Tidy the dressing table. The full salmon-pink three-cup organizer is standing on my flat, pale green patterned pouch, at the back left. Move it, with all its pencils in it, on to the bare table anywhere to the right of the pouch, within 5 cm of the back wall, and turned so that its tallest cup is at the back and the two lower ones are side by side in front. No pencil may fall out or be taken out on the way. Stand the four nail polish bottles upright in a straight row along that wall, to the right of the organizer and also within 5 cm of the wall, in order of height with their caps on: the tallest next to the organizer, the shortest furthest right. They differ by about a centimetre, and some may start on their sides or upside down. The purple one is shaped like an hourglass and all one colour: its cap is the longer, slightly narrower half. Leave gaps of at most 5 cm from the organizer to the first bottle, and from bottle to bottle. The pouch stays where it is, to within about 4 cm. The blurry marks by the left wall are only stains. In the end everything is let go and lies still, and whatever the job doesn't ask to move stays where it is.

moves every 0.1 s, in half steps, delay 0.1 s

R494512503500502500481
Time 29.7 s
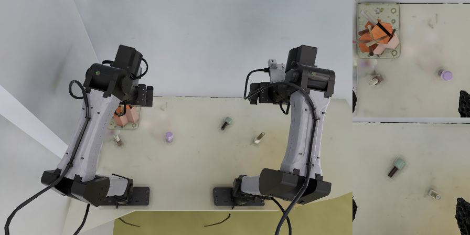C559 R581640355500588548600501500094 L469641351501589546600500497094

R488524503500504500481
R481542508500512498472
R475542509504518498481
R475548511509528495471
R479552513515536494481
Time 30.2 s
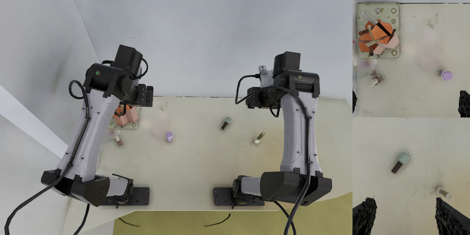C559 R575651355500591542600501497048 L469641351501589546600500497094

R490538515515534494490
R494538517519536494500
R497542521523538493500
R490560513523538493500
R498534514522532495500
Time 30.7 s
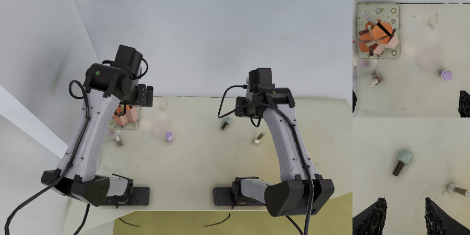C559 R570666354510590543598498482038 L469641351501589546600500497094

R501530520528534494500
R499534522531534494500
R492556513529536492500
R500536514525530493500
R503532522529532492500
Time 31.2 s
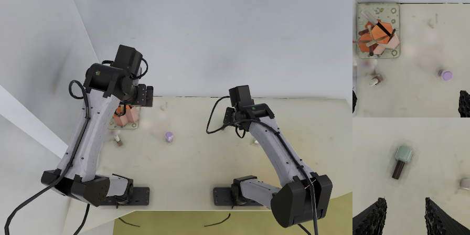C559 R566681354520585548594496467038 L469641351501589546600500497094

R501536524533534492500
R494558519533536490500
R500538516527530493500
R501534524527532493500
R498526529528530494500
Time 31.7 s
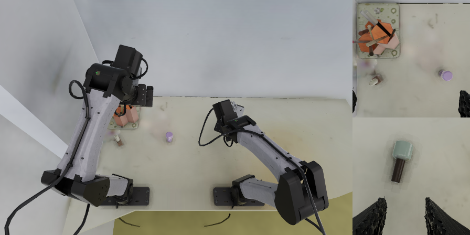C559 R564691355530580553589497455038 L469641351501589546600500497094

R493538523523528493500
R496536517521526493500
R502520516522522495500
R504512516520518496500
R506510515516516496500
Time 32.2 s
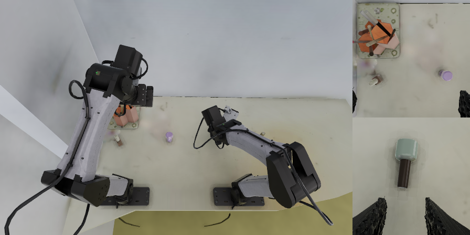C559 R561700357537575555584500445038 L469641351501589546600500497094

R506510513511514495500
R507512509509512493500
R507510507507510493500
R507510507507510493500
R509512505507510493500
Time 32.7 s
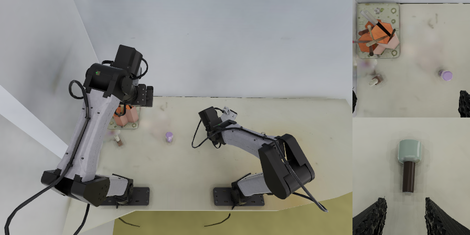C559 R561703359539574555581501442038 L469641351501589546600500497094

R508506503505508493500
R510502501505506493500
R510498501505506491500
R510498499505506491500
R512498498503506492500
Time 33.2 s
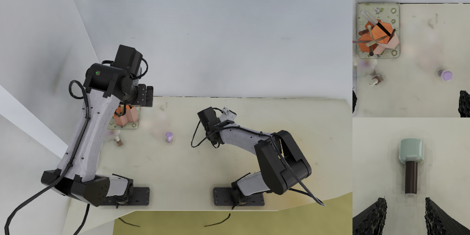C559 R560704360539573556580502440038 L469641351501589546600500497094

R512496498503504492500
R510496499503504494500
R508498497
R504500498
hold
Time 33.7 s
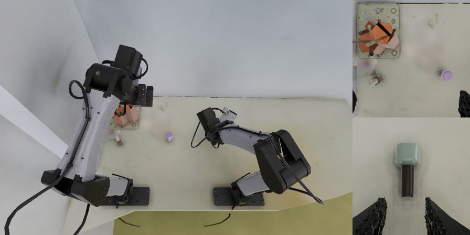C559 R562703360543571556579501439038 L469641351501589546600500497094

hold
hold
hold
R507518511
R515532522
R517532522
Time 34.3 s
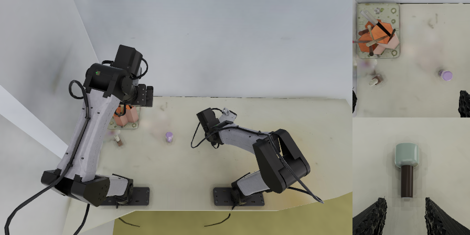C559 R563707360544571555579499438038 L469641351501589546600500497094

R517528526
R510520529
R508522529
R507522523499494504500
R503518520499494504500
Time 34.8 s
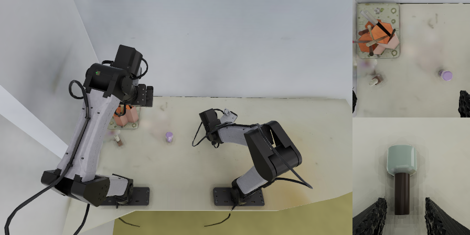C559 R566711364546569556578499437038 L469641351501589546600500497094

R502516518499494506500
R500518516497494506500
R504520516497496506500
R502520516497496506500
R500516512497494506500
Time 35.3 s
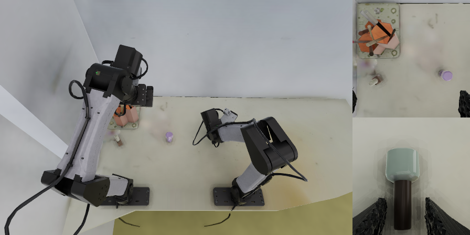C559 R567714366546569556578499437038 L469641351501589546600500497094

R497510510497494506500
R497506508499494506500
R499506506497496506500
R499506504497496504500
R499508504497496504500
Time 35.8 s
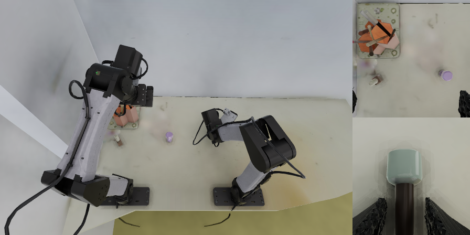C559 R567714366545569556578500438038 L469641351501589546600500497094

R496506502497496504500
R496504502
hold
hold
hold
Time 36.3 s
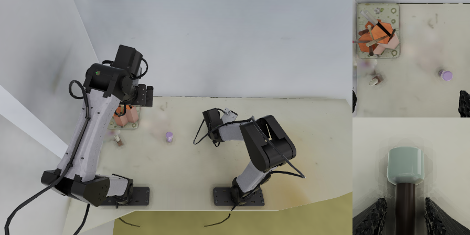C559 R567715367543571556579500439038 L469641351501589546600500497094

hold
R500500500500500500462
R500500500500500500462
R502500500500500500484
R502500500500500500485
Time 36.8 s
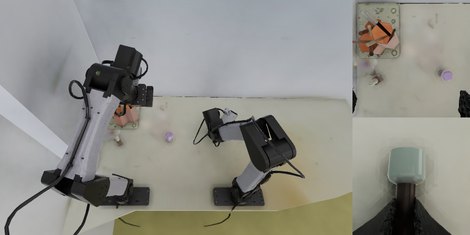C559 R567715367542571556580500439016 L469641351501589546600500497094

R500500500500500500485
R500484500
R500470498
R494460499494494501490
R488452502492486501490
R479446509488478503490
R475448509484472502490
R471452508478464501490
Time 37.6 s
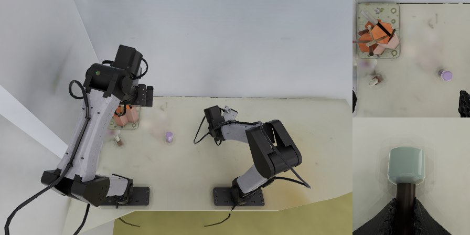C559 R564710366536577553585496448016 L469641351501589546600500497094

R469456506474458501490
R468458504472454500490
R468460504472450500490
R466462504471448498490
R466464504471448498490
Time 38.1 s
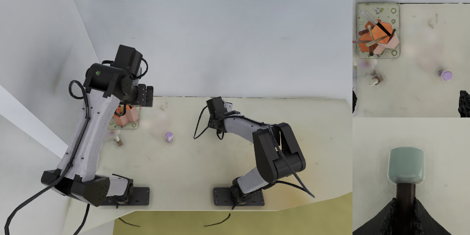C559 R559705367522586546596489474016 L469641351501589546600500497094

R466466504471448496490
R468472502471448494490
R472482500468448490490
R473486497466448488490
R474486499468448486490
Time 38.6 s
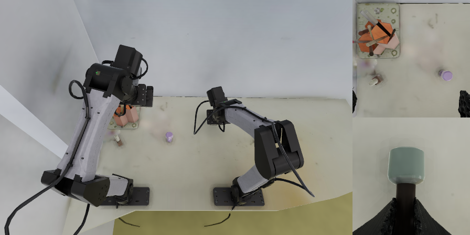C559 R554702369514592537599484504016 L469641351501589546600500497094

R474484501468448486490
R476484499470448486490
R475486497470448484490
R475486495469446482490
R477488495471446481490
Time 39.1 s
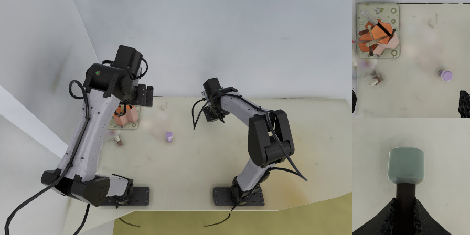C559 R551700372514596524590478538016 L469641351501589546600500497094

R475488493471446481490
R473488491471446479490
R475486493473446477490
R477486495475446475490
R485486496474446473490
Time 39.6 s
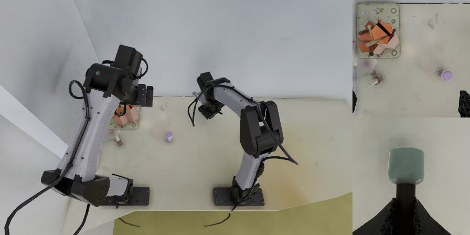C559 R547699373517597516574477564016 L469641351501589546600500497094

R490486497476446469490
R490486501478446469490
R492484499480444466490
R490484503480444466490
R493484505481444464490
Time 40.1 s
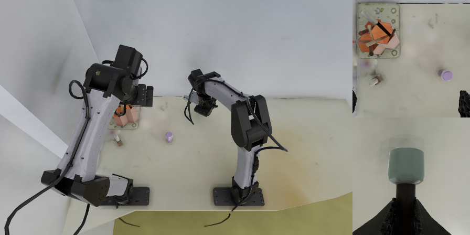C559 R543699377526596512543477587016 L469641351501589546600500497094

R491486509481446464490
R493486509483446464490
R491484511483444464490
R492484513485444464490
R490484519487444463490
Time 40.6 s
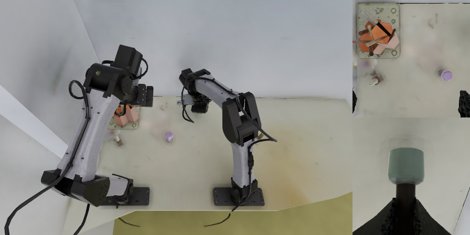C559 R539698381537592515510480597016 L469641351501589546600500497094

R491486521489444463490
R489488526491444461490
R486488530493444461490
R481488539495444462490
R478486547499444462490
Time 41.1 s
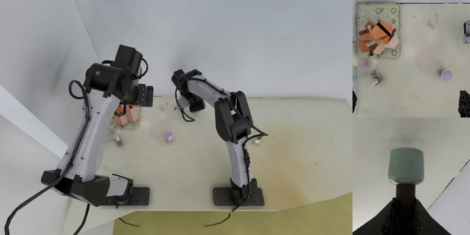C559 R537699385545587522479486597016 L469641351501589546600500497094

R477486555503444463490
R473488560505444463490
R470490566505444463490
R467490571507446463490
R473488556508458471490
